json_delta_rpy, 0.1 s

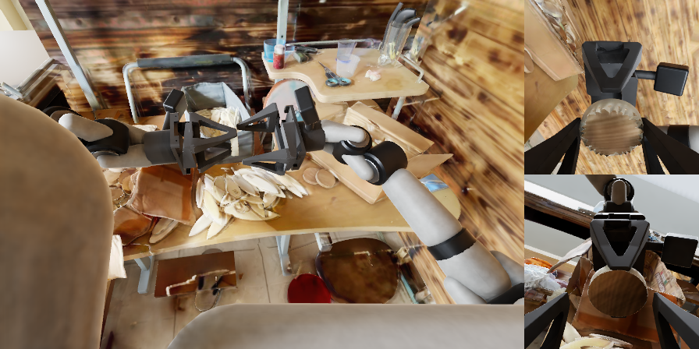R 421 85 197, -19 98 0, 92 18 35, 69. L 422 113 200, 18 -98 -1, -33 -7 94, 48. Base. Camera 65 61 483, 70 -1 -71, 0 -100 1

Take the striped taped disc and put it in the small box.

{"right": {"position": {"x": -0.1, "y": 1.9, "z": 0.5}}, "left": {"grip": 0.04}}
